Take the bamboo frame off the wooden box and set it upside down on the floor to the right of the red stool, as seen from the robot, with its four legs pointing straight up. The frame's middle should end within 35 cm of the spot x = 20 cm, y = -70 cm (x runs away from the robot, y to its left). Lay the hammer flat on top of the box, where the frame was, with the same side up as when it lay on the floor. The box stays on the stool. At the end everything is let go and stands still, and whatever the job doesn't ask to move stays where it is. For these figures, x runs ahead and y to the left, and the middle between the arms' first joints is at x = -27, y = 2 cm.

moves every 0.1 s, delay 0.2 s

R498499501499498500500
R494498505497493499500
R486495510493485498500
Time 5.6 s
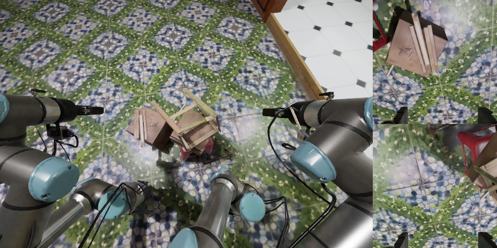C569 R586620313499588547400497502087 L401620316499588547400498502087

R476493517489474497500
R465491525485463496500
R452491532481453494500
R440493538478443493500
R426496543475434491500
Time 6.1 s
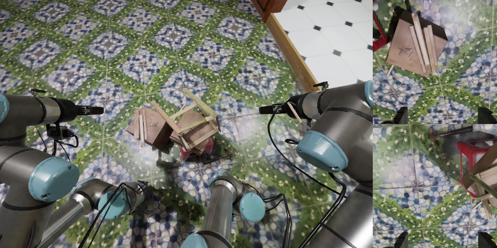C569 R581619316493592539401499483087 L401620316499588547400498502087

R412502546474427490500
R399508546473421490500
R386515543472418489500
R375521537472416489500
R401519526479436492500
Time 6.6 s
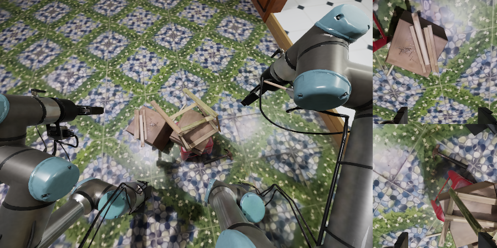C569 R555618330487599502441493420087 L401620316499588547400498502087

R396523519479437492500
R393527511479438492500
R387531504478436491500
R385534497478437491500
R393533491480443492500
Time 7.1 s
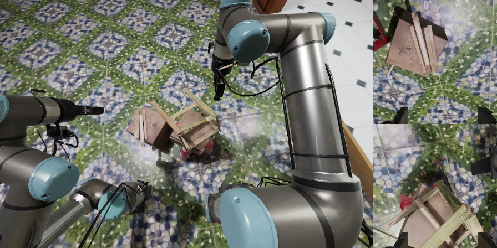C569 R523625336505596474505474404087 L401620316499588547400498502087

R409530487483452493500
R432523488488465495500
R456516491492477497500
R474509494495487498500
R487505497497493499500
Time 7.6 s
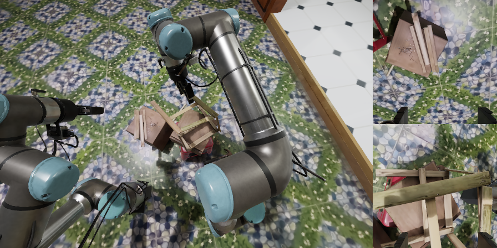C569 R497633334527590466546457422087 L401620316499588547400498502087

R493503499499497499500
R497501499
hold
hold
hold
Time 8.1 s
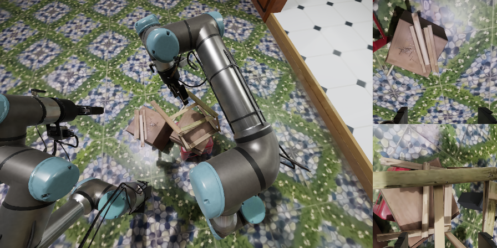C569 R492635333531589466552454428087 L401620316499588547400498502087

hold
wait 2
R501506499494499497462
R502511497487499493462
R502512497486499492462
R503515495483498490490
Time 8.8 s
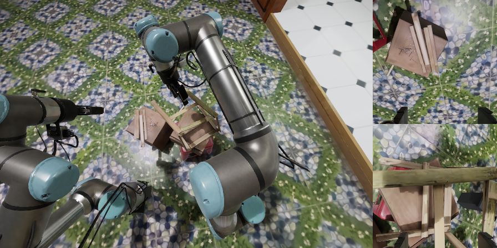C569 R492635333532588465551453428087 L401620316499588547400498502087

R503517495481498488477
R503515495483498490492
R504516494483498490500
R505516494484499490500
R505516493484499490500
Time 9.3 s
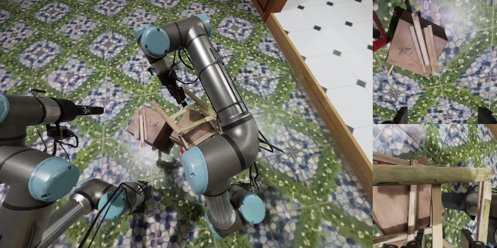C569 R493640331541577451547436439049 L401620316499588547400498502087

R505514494486499491500
R505513493489499493500
R505511493491499495500
R505510492494499496500
R505509492495500497500
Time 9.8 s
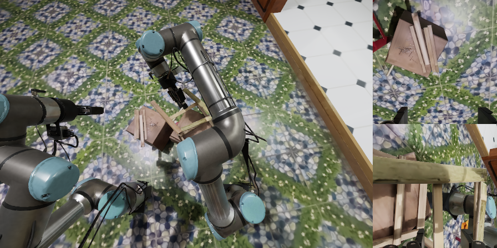C569 R495644329549565441541424450049 L401620316499588547400498502087

R505509492496500498500
R505508493496500498500
R505507494497500499500
R505505495
R505504495498500499500
